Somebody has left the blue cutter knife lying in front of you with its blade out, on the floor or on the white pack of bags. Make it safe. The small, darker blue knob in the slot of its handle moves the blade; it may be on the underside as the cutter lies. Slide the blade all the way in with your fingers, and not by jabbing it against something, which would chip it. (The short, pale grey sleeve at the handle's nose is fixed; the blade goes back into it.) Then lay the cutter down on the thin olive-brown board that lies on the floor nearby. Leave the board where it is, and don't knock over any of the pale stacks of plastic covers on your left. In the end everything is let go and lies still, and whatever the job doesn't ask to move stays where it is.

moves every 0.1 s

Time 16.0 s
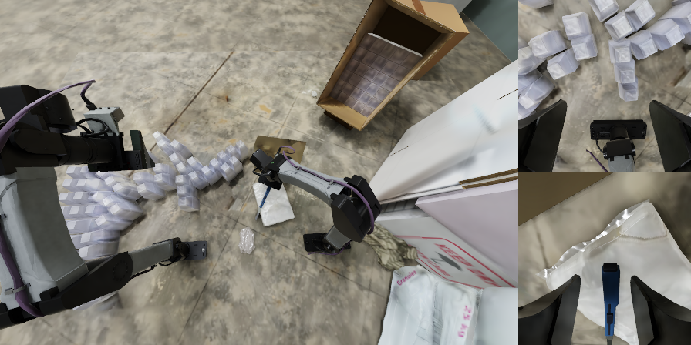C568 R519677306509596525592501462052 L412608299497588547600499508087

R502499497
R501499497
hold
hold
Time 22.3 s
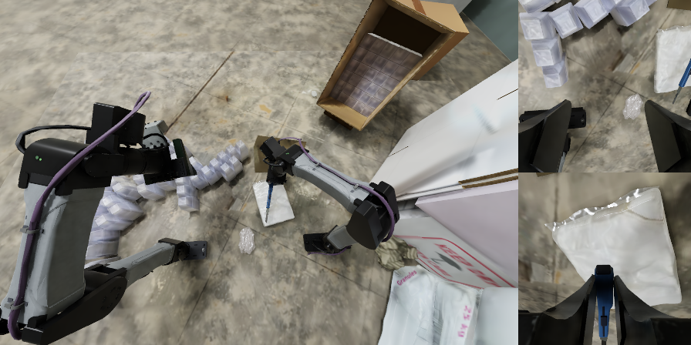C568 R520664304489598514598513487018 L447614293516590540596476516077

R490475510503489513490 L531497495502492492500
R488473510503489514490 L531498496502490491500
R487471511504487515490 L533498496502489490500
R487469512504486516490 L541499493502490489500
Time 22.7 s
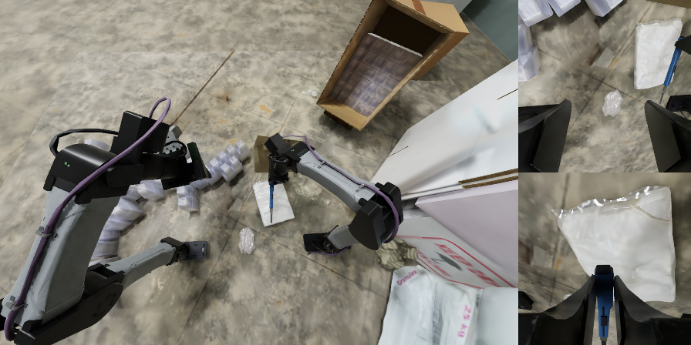C568 R520662304480597509598521497018 L459615291521590539593469521077

R487471513505489514490 L531496496502491491500
R487470513504488515490 L530496498502490491494
R487469512504487516490 L533496499502490490494
R487468512504486517490 L541499496502490489500
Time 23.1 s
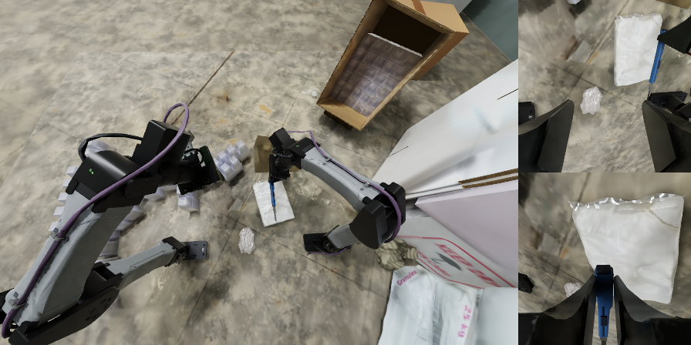C568 R519659305471595507595529505018 L468616289525588539590463525072

R489472510503489514490 L532498498502492491500
R488473509503488514490 L532498500502491490500
R489473509502487514490 L534497501502490489500
R489472510501486515490 L542500498501490488500
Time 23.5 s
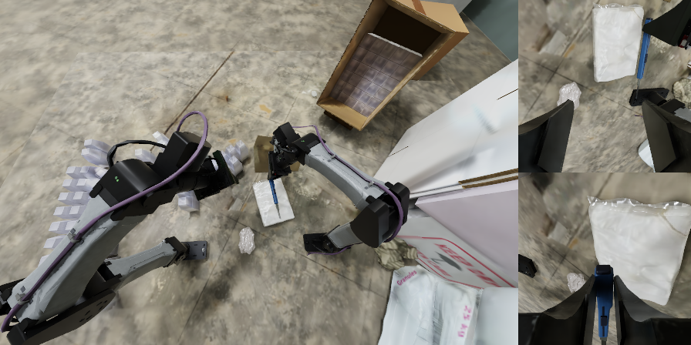C568 R518653307459591503590540517018 L482617286532586539584455529072

R490477509501489512490 L534498500501492490500
R490482508500488512490 L534498503501491490493
R490486507498487512490 L537500504501490490493
R490485509498485513490 L545503500500491489500
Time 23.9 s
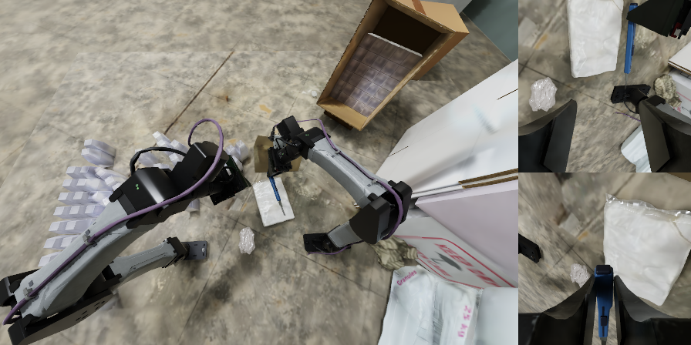C568 R517649308451587499584547525018 L491617284537584540579449533065

R490486509498488511490 L536503502500492491500
R490485508499488512490 L536504506500491490500
R490484507498487513490 L538505508500490489500
R490483508498486514490 L546508506500490487500
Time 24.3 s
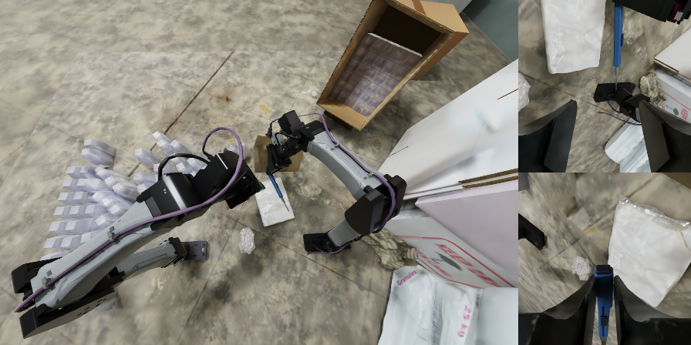C568 R515646310444582491576556534018 L504620283543581540573443538065

R492486508498489512490 L537506506500492489500
R492486505498489511490 L532507511501492489494
R493487504497489511490 L528506515502492489494
R492486506498489511490 L528509515501493490500
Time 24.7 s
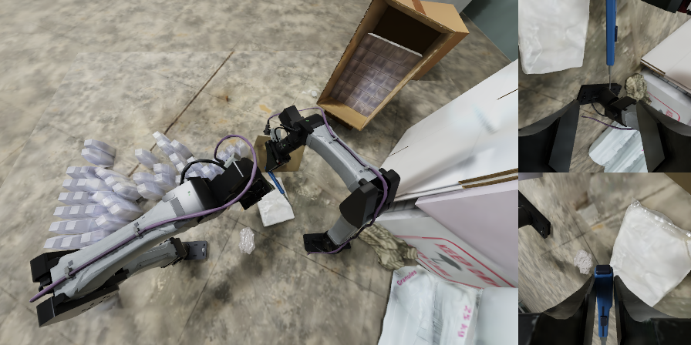C568 R514643312439577485567561541018 L512625284547578541566438543060

R493488505497491510490 L526509513501494491500
R494490503497493508490 L522505511502495492500
R495491503497494508490 L518503510502495492500
R495491503498495507490 L515501510502496493500
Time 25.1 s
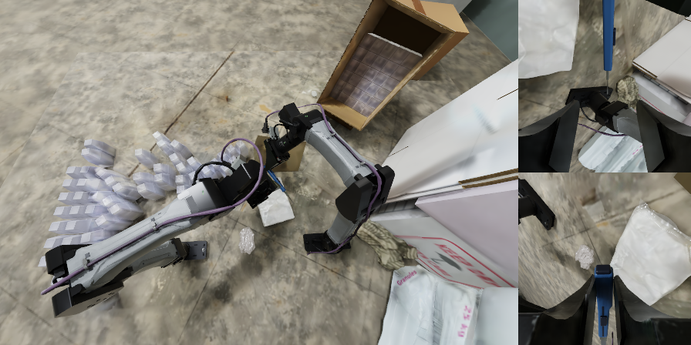C568 R514642312436574480561565545018 L517628286550576542561435545060

R495492504498496507490 L513503510502496494500
R495492505498496507490 L511504510501497495500
R495492505497497506490 L510505509501497496500
R495493506497497506490 L510505509501497496500
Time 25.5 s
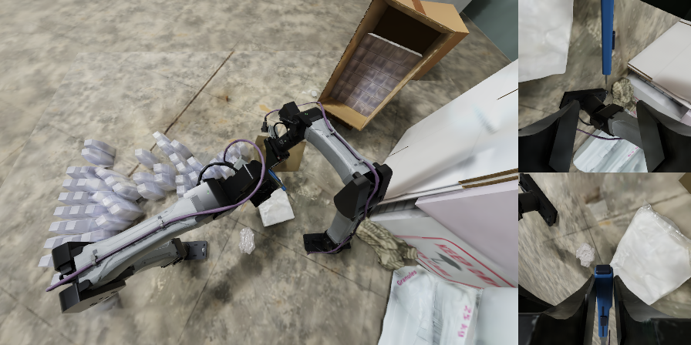C568 R513641313435573477558566547018 L519629288551574543558433546060

R496493504497497506490 L510504508501497496500
R496494503497498505490 L507502507501498496500
R496494503498499505490 L506500506501498497500
R496495504498499504490 L505499505501498497500
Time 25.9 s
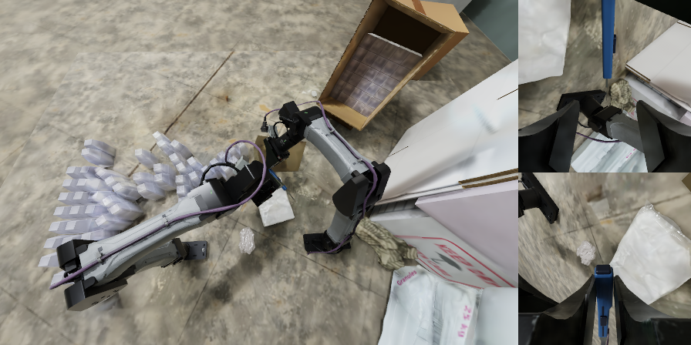C568 R513640313435572476557567548018 L521631288552574544557432547060

R496495504498500504490 L504499504501498498500
R496496504498500504490 L504499504
R498498501 L504500504
R499498501 L503500504
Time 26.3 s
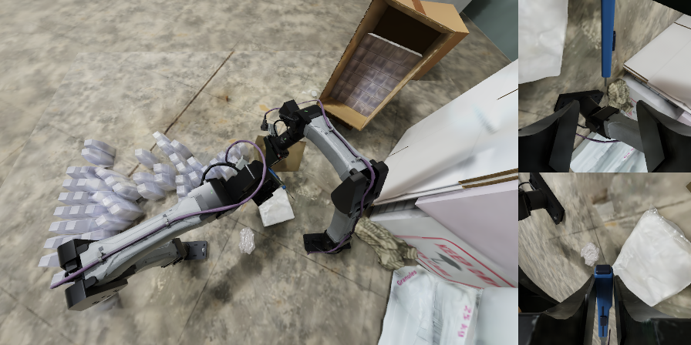C568 R512639314432569474554570546018 L521630289552573544556432547060

L502500503
L500500502
hold
hold
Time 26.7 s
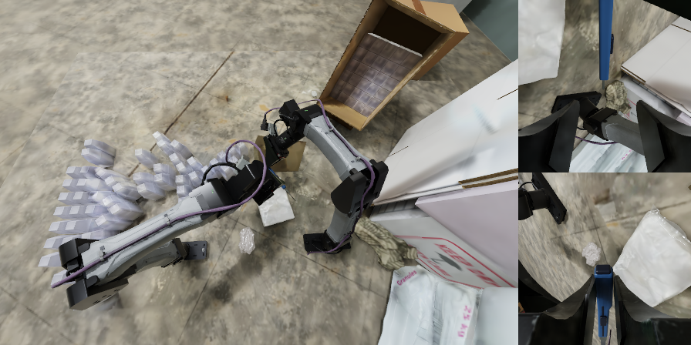C568 R512639314432568474553571546018 L522630290552572545555431547060

hold
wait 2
L503504502
L505508504500501500500
L510516508
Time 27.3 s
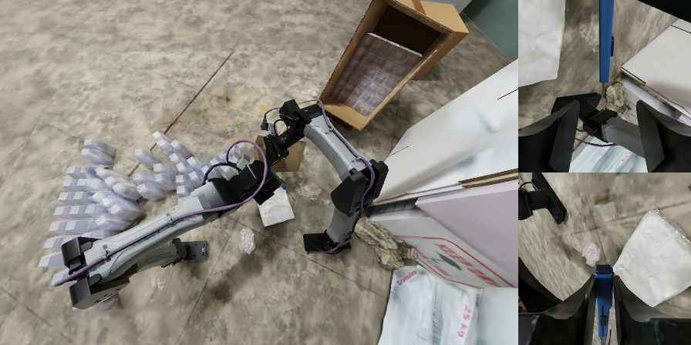C568 R512639314432568474553571546018 L522632290552572545555431547060

L512519510501502501500
L511515508
L511510507502502499500
L509507506502503499500
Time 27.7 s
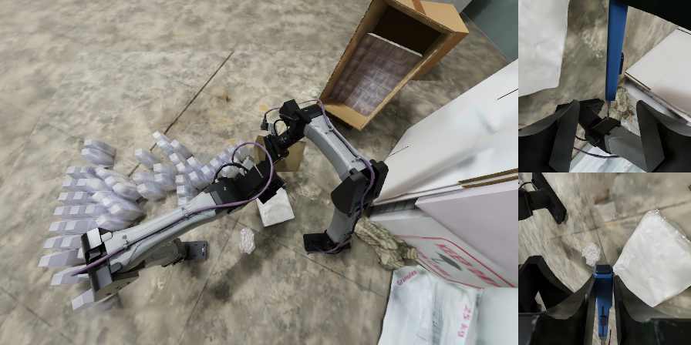C568 R512639314432568474553571546018 L525637293551573545555432548060

L509507506502503499500
L508508505502503500500
L506507504502503500500
L506506504502503500500
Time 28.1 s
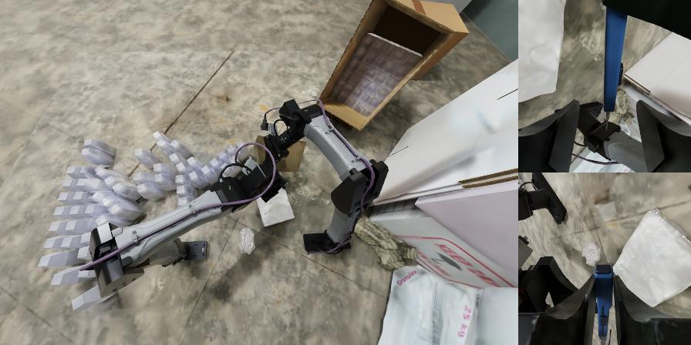C568 R512639314432568474553571546018 L527640294552573545555431547060

L506506504502503501500
L506507504501503501500
L504505503501503501500
L503501502502503500500
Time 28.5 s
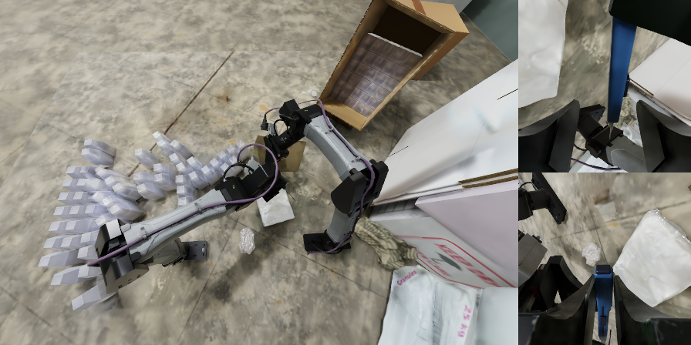C568 R512639314432568474553571546018 L529643295551573545556432547060

L502497502502503500500
L502497501502503500500
L501498501
L501498501
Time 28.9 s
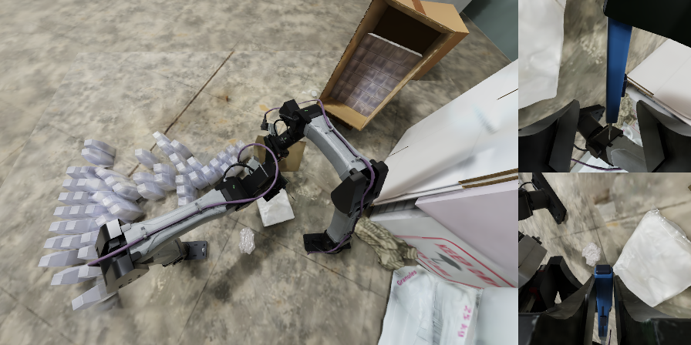C568 R512639314432568474553571546018 L529643295552573545556431546060

L501498501
L501498501
L501498502
L501498502
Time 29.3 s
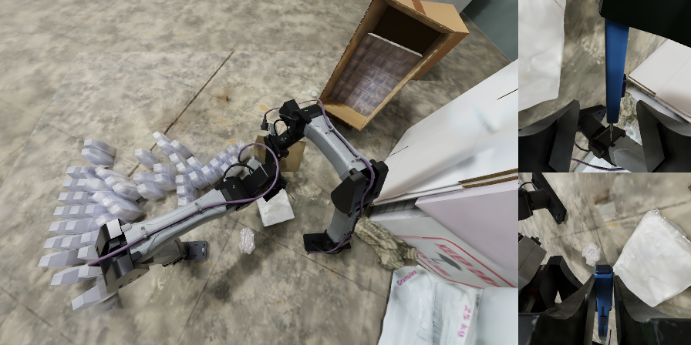C568 R512639314432568474553571546018 L529643295552573545558431544060

L501497502
L501496501
L502496500
L502496500
L502496500
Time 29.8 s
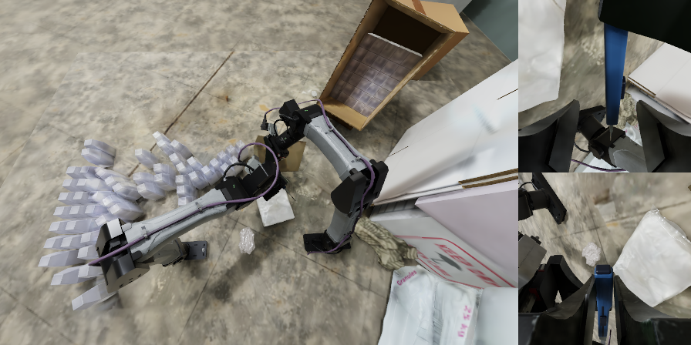C568 R512639314432568474553571546018 L529643296552572546558431544060

L501497500
hold
hold
hold
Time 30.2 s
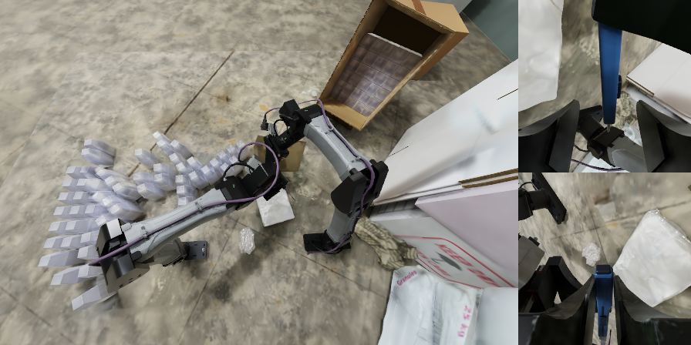C568 R512639314432568474553571546018 L529642296552572546557431544060

L500500499499500499460
L500500499499500499460
L500500499499500500468
L500500500500500500491
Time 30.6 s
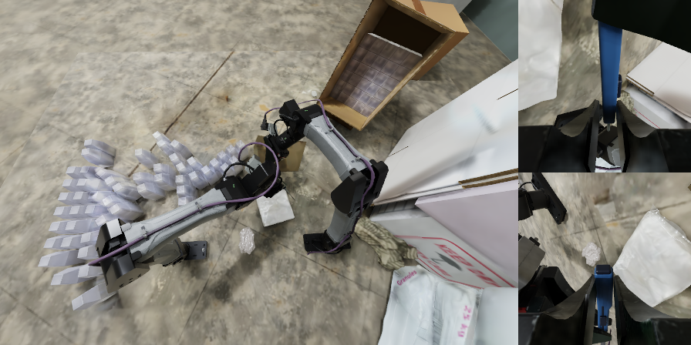C568 R512639314432568474553571546018 L529642296552572545557431544015

L500500500500499500495
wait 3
L497501503
L494501506
L490500512
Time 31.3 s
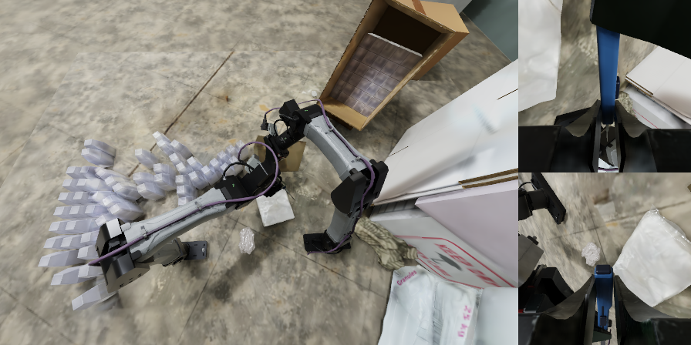C568 R512639314432569474554571546018 L529642296552572546557431544013

L487500515
L486500516
L485500517
R499500498 L483500520
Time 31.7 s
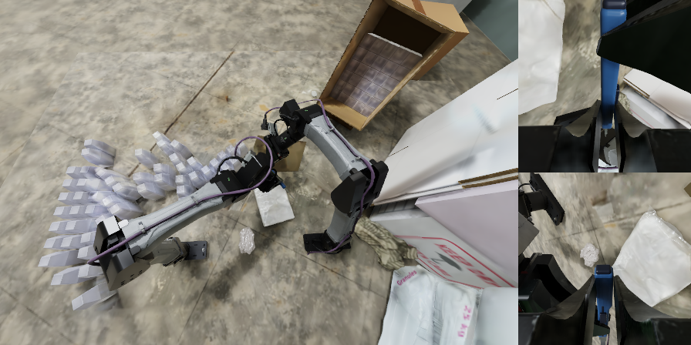C568 R512639315432569475554570547018 L526642300554572544556431546013

R499499497 L483500519
R499499496 L485501518502500502500
R500499496 L486501517502500502500
R500499495 L486501516503499503500
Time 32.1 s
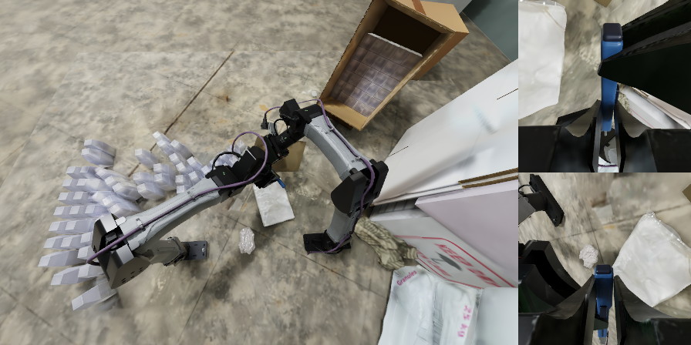C568 R512639315432569476554570548018 L523641304555572542556430546013

R500499495 L487501515503499503500
R500499495 L489501514503499503500
R501499496 L489502513502499503500
R501499497 L489502513502499503500
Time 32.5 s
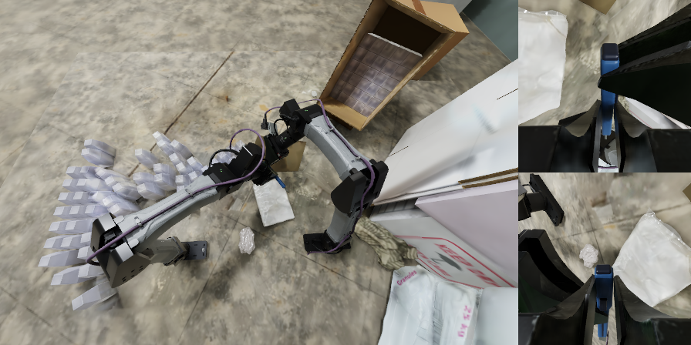C568 R512639315432569476554570547018 L521641306555572543556430545013

R501499497 L490502512502499503500
R500499497 L492502510502499503500
R500499497 L493503509502499503500
R500499498 L493503509502498503500
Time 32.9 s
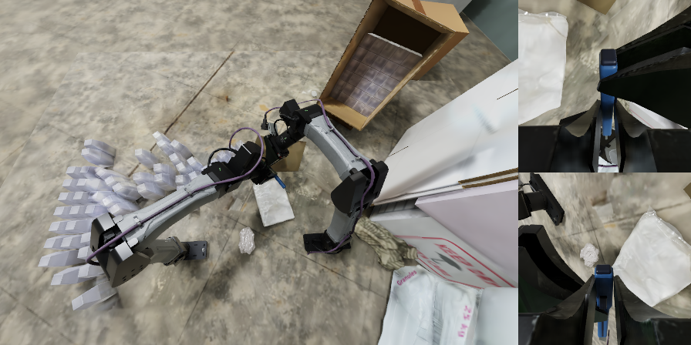C568 R512639315432569475554570547018 L520641306556571543556430544013

L493503510502498503500
L493503510502498503500
L493503510501497503500
L494503509501497502500
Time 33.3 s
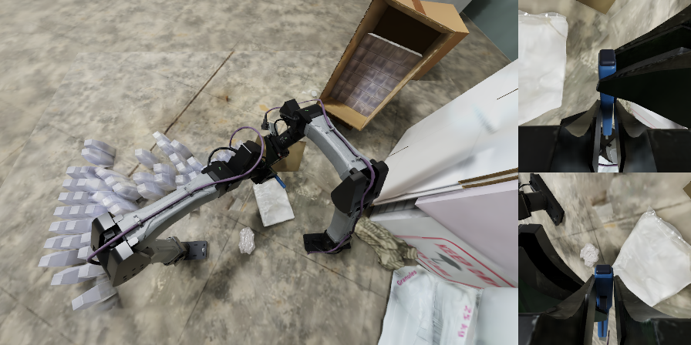C568 R513639315432569475554570547018 L520641307556572542557430544013

L494504508501497502500
L494504508501497502500
R500499498 L494504507501497502500
R500499497 L495504506501497502500
R500499497 L495504506501497502500
R500499497 L493504508501497502500
R500499497 L492504510501497502500
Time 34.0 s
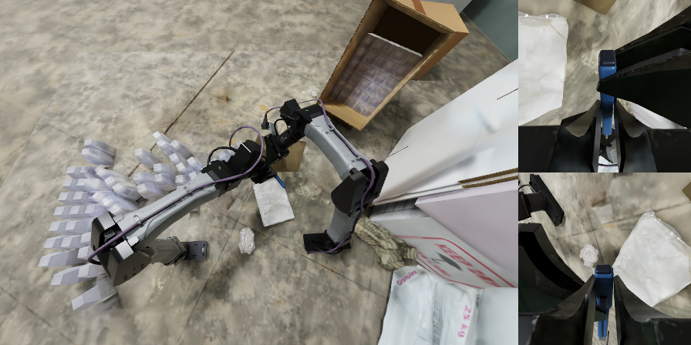C568 R513639315432569476554570547018 L520640307556572542557430543013

R500499497 L492503511501497502500
R500499497 L492504511501496502500
R500499497 L497504504501496502500
R500499496 L502504498501496502500
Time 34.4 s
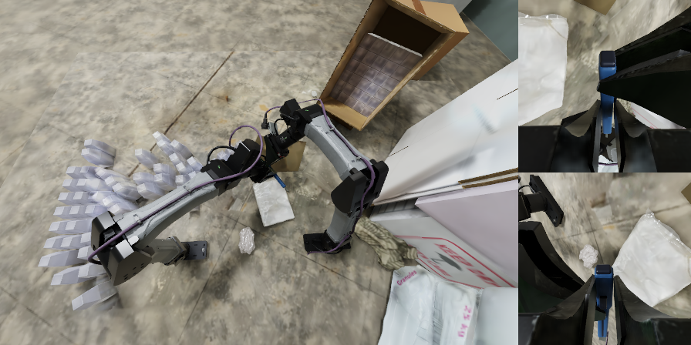C568 R512639315431569476554570547018 L520640307556572541557430543013

R500499496 L500500494501496502518
R500499496 L497496490502496502518
R500499496 L491484483502496501512
R499500498 L486472474
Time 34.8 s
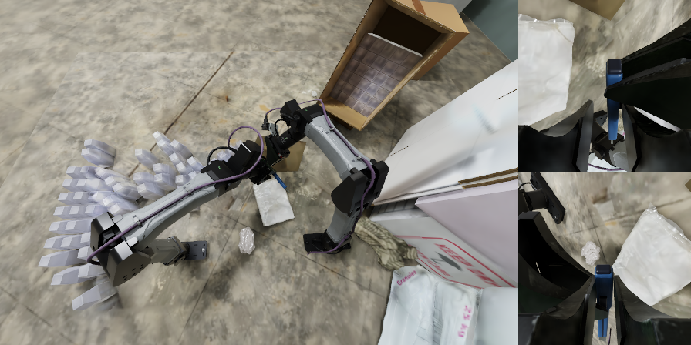C568 R513639314432569474554571545018 L518640307552573544558432544030

R498500501 L486470472
R498504511505499499490 L484466465
R500507522509499497490 L483470459497502499500
R502510529511499495490 L481472455495503500500
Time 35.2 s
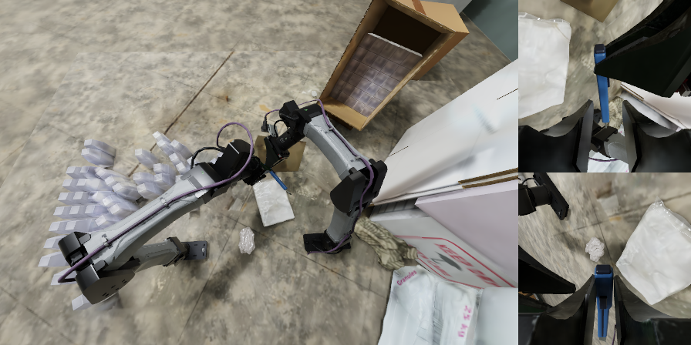C568 R513639313433568472555572543018 L512630304550571549556430543030

R505515539514498492490 L474472459495503499500
R510520544517497489490 L468471464495503498500
R513524549518496487490 L465472466496504497500
R513520539516497489490 L474480471496505498500
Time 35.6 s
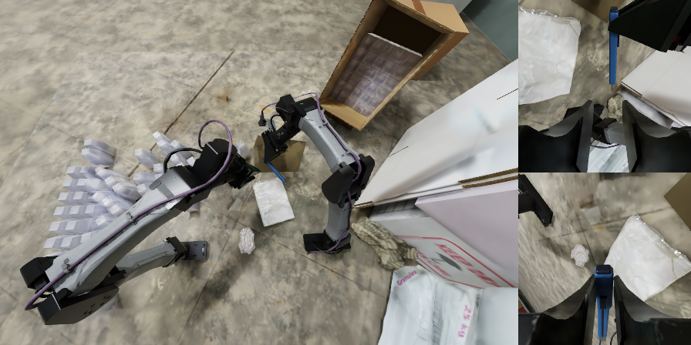C568 R512642322438575476558564551018 L500622300547571552555430546030

R515521540517497488490 L475484470496508498500
R517521542518497487490 L474487470495510498500
R517521551520497487490 L468485472496509497500
R518527555522496485490 L465483472497510496500
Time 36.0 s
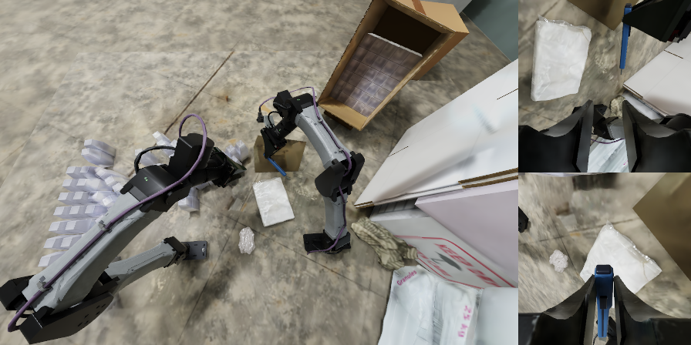C568 R513645328444581481560555558018 L490620300545573552555432548030

R521530557522497484490 L466484470497511496500
R521528551520497485490 L475489471496512496500
R521531551520497485490 L485492471496512496500
R522534551521497484490 L493492471496513495500
